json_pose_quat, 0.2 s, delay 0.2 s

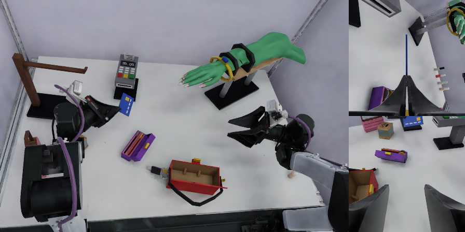R 300 -167 205, 31 95 3, 95 -31 -1, 50. L 409 212 154, 80 -59 -10, -24 -47 85, 2. Camera -118 200 859, 56 -21 -80, -11 -98 18
{"right": {"position": [0.300, -0.167, 0.205], "rotation": [0.426, -0.566, -0.406, -0.577], "gripper": 0.050}, "left": {"position": [0.409, 0.212, 0.154], "rotation": [0.494, 0.727, 0.147, 0.454], "gripper": 0.002}}

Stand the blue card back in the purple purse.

{"right": {"rotation": [0.426, -0.567, -0.406, -0.576]}, "left": {"position": [0.371, 0.196, 0.142], "rotation": [0.376, 0.796, 0.010, 0.475], "gripper": 0.000}}
